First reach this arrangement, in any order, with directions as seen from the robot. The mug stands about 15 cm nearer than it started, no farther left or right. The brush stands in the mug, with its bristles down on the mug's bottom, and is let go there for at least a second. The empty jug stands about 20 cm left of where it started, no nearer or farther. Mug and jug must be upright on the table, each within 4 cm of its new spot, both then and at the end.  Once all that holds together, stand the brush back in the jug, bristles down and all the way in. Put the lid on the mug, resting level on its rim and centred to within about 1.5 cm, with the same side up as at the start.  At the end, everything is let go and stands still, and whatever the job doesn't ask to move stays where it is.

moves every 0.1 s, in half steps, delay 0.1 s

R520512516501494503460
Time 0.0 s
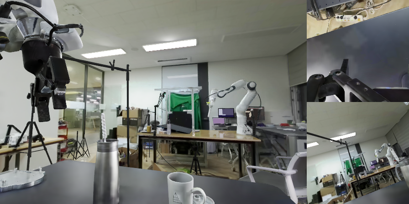C495 R448505333528595487425530559089e394410232

R539522532500490504460
R572540554501482509460
R600552569500476513470
R618562580498474516481
R625564589496472518491
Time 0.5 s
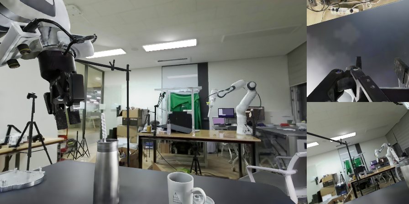C495 R458511341524597493418524552044e400406243

R627564596496472518500
R626564602496470516500
R628566603496470516500
R630566604497470514500
R631566602497468514500
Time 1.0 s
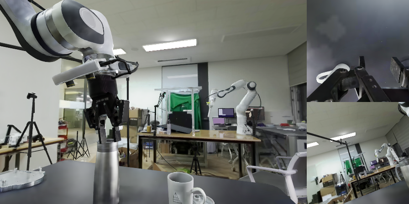C495 R478523356515599497409515538044e418399268

R632566604499468515500
R630568604501468515500
R627568607502470518500
R625566606502472518500
R621564604503472516500
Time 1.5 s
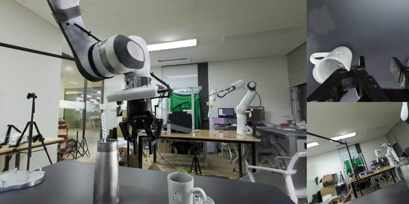C495 R499534371507600499402507520044e437404290

R603554589501476513500
R586544574501480513500
R553524552500486511500
R530508534501492509500
R511496521500494506500
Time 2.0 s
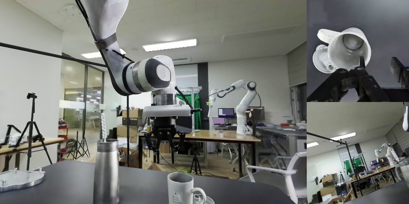C495 R513543382502600500400502510044e449413303

R503490514500496504500
R500488511
R502488507
R502490507
R500490504
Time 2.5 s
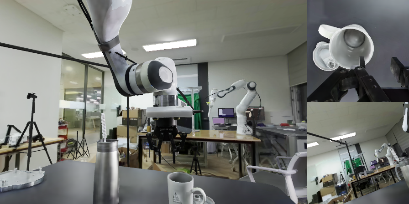C495 R513543383502600500400502509044e451414304

R500490504
R500490504
R500490504
R500490504
R502492505
R503494503
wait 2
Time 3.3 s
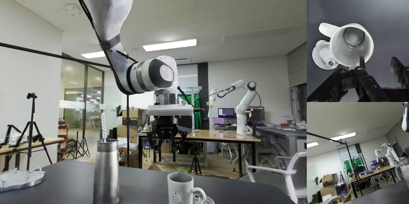C495 R514542384501600500400501508044e451414304

hold
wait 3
R503518492
R505536487
R506554485
R506564489
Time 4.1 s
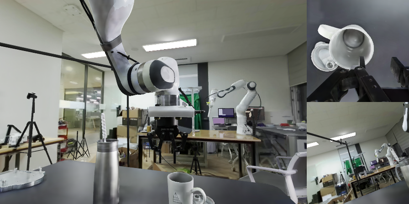C495 R514545382499600499400499508044e452416305

R505552493
R501548496
R501540498
R502534501
R502530501
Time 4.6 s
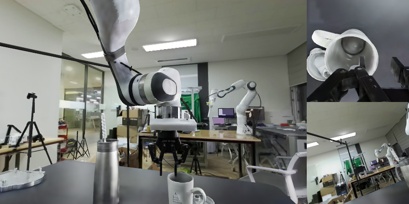C495 R514554382498600499400498508044e455419308

R503526499
R503524499
R503522499
R503522499
R504520500
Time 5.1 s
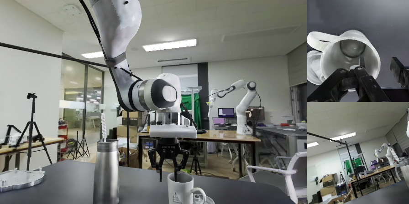C495 R514559382498600499400498508044e457421309

R504514500
R504508500
R504504500
R504500500
hold
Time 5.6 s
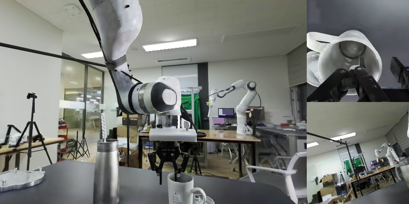C495 R514560382499600500400499508044e457422310

R501502496
R500502494
R500502494
R498502493
R498502493
R498502493
R498502493
R498502493
R498500493
R500500494
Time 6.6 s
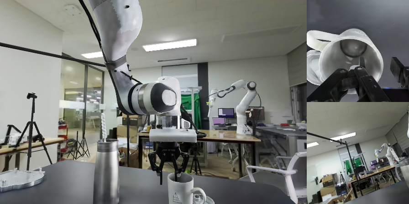C495 R514560382499600501400499508044e457422310

R502498494
R501496496
R501496496
R501496496498500499460
R501496496498500499460
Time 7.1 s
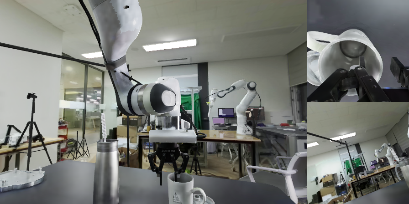C495 R514561382499600501400499508041e457422310

R501496496498500499460
R501496496498500499470
R501496496498500499480
R501496496498500499491
R500496496500500500491
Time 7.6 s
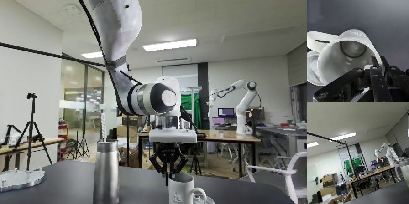C495 R514560382500600501400500508009e457421310

R500498496500500500491
R500498496
R500498496
R500498496
R499498497
R500468496500500496492
R500440496498500493492
R491408479499500491492
R482380463498502489492
R468396437498504489492
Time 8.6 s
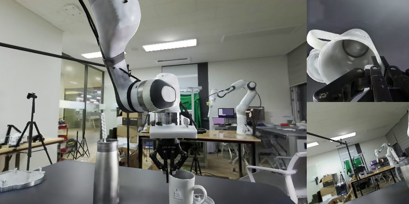C495 R515554381502600501400502506008e454418306

R457420416499504491492
R447450401500504496492
R458470423
R463478427
R467480428504502495492
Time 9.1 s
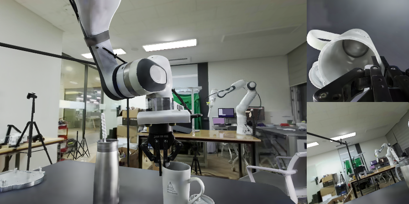C495 R507547365504600498400504507008e445408296

R465480421504502495492
R474478437504502495492
R475488435504500495492
R476496438504498495492
R479504441504498495492
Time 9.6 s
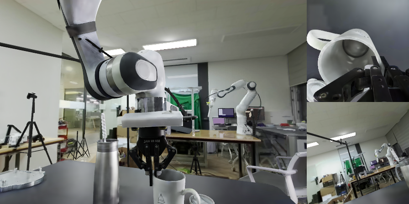C495 R501549353504600498400504509008e442405291

R486516457504498495492
R496520475506498496492
R505520491507498494492
R510518502506498496492
R515518506504498495492
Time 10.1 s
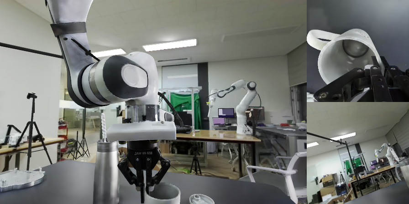C495 R497555346504600498400504508008e441405290

R516516508
R519514511
R519512511
R519512513
R519512513
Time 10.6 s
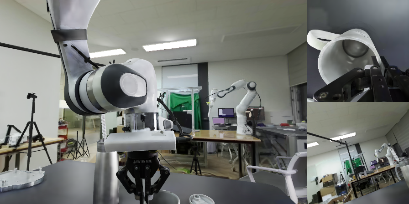C495 R497559346504600498400504507008e444406292

R519506513
R519500513
R519496513
R519496513
R517496513
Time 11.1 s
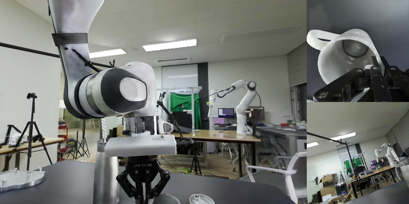C495 R498560346505600499400505507008e445407293

R513494511
R509494510
R504496508
R500498504
hold
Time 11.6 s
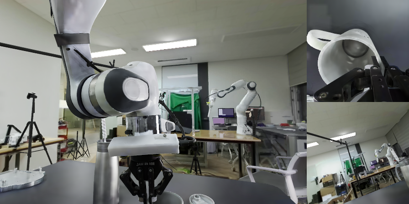C495 R499560347506600500400506507008e445407293

hold
R499498502500502500536
R499498502500502500536
R499498502500500500536
R496500499499500502531
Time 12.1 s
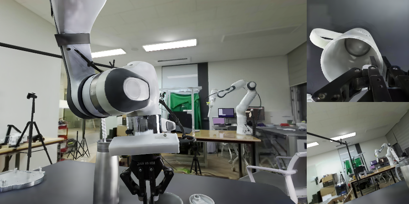C495 R500559348507600500401507508023e445407293

R493502495499500502521
R491504495499500502511
R490506492
R490506492
R490506492
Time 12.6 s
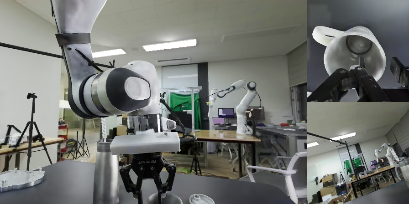C495 R500559348507600501401507508044e445407293

R490506492
R490506492
R490506492
R490506492
R492504493
R493476495
R496446499
R493400502
R490362505499498502500
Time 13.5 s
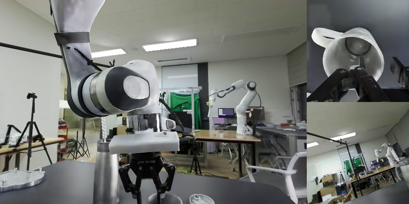C495 R500556348507600500401507508044e442406291

R469346527497490501500
R451344546497482501500
R429362570497474501500
R415382586497468503500
R410396595497466503500
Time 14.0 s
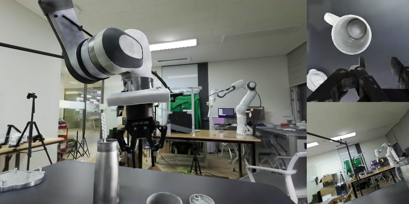C495 R493532356509600499400509499044e429400280

R410404599496464505500
R412406600494464504500
R415406599494464504500
R414404600494464504500
R413404602494464504500
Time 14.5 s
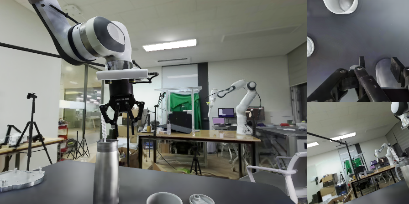C495 R477516374511599498403510479044e423399278

R413406602494462504500
R413408604494462504500
R411416608492462505500
R412420612492462505500
R413432615490462505500
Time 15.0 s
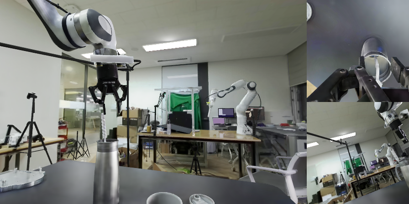C495 R461499391512599499410511459044e422400282

R417440616490462503500
R430462602490466503500
R444480588490470503500
R470494559492480504500
R486498538493486502500
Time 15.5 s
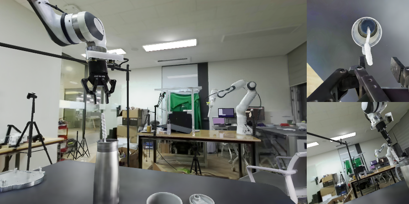C495 R448491407512599498418509444044e424402290

R497498520495490502500
R498494512496492500500
R497492508496492500500
R496490505496494500500
R496492505496494500500
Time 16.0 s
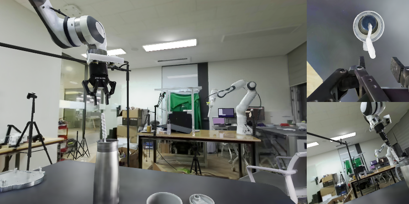C495 R448492409512599498418508443044e425403293

R496492505496494500500
R495494507496494500500
R495494507496494500500
R495494507496494500500
R495494507496494500500
R495494507496494500500
R495494507497494501500
R496496505
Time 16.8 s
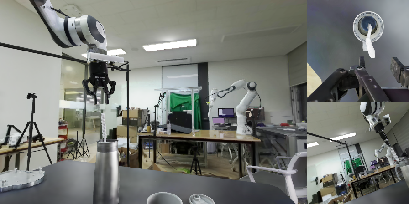C495 R448491409512599497419507442044e425403294

hold
hold
hold
hold
R503518499498494499500
R505538498498490499500
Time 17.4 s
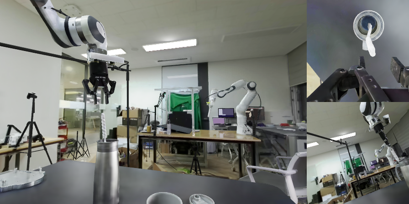C495 R448492409511599496421507440044e426404296

R507558498496486500500
R510572497496486499500
R507560498498488499500
R507556498501490498500
R507546498503490499500
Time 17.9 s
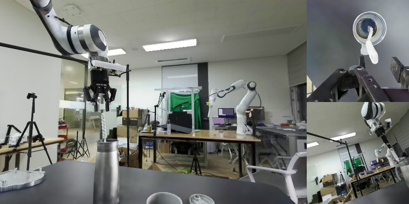C495 R449501409511599492425504434044e427405298

R508540496503490499500
R508536496503492499500
R506528496503494499500
R508524496504496500500
R508524496504496500500
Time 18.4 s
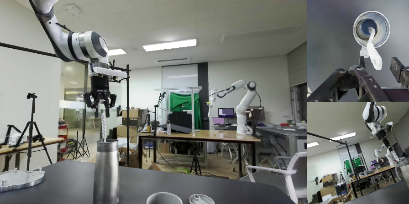C495 R449506409512599492428503431044e428406300

R508524495504496500500
R508526495503494499500
R510528495503494499500
R510522495
R508516495
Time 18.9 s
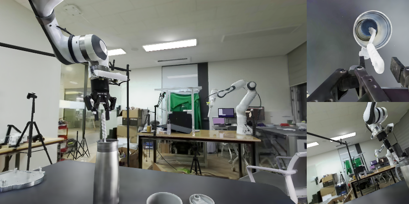C495 R449509409512599491430502428044e429407301

R508512495
R508508495505500498500
R508508495505500498500
R508508495505500498500
R506508496
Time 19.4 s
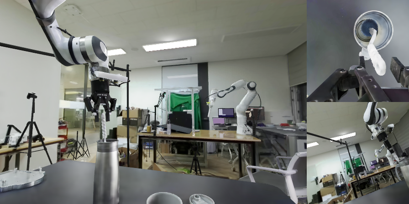C495 R449510409512599491431502428044e429407302

R506506496
R506506496
R506506496
R506506496
R506506496
R507506494
R505502491
R503498491
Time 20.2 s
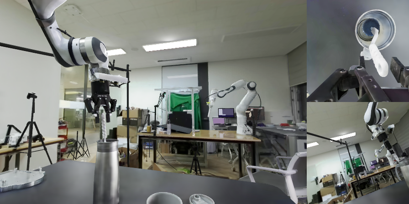C495 R450511410512599493431503428044e429407301

R503494492
R500494496
R500494496
R500494496
R499494497
R501494498
R501496498
R501496498
R501496498
R501496498
R501496498
R499496497
R499496497
R499496497
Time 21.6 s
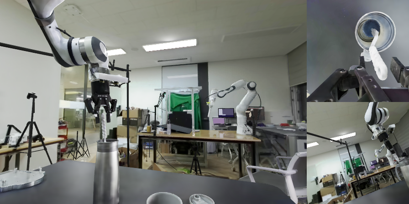C495 R450511409513599493431504428044e429406301

hold
hold
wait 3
R498502499500502500460
R498500499500502500460
R500500500500502500460
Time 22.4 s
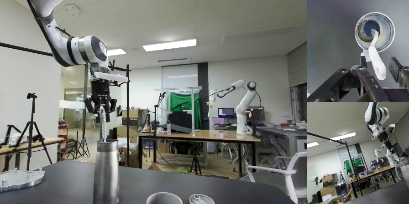C495 R450510409513599493431504428025e429406300

R500500500500502500470
R500500500500502500481
R500500500500502500487
R497500501500502500487
R497500501500502500487
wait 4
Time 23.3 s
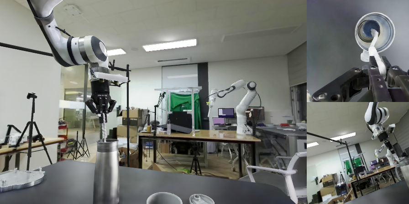C495 R450510409513599493431504428013e429406300

R507474498504500506490
R514448497507500511490
R524418494508500518490
R529396491511498523490
R525376490509496522490
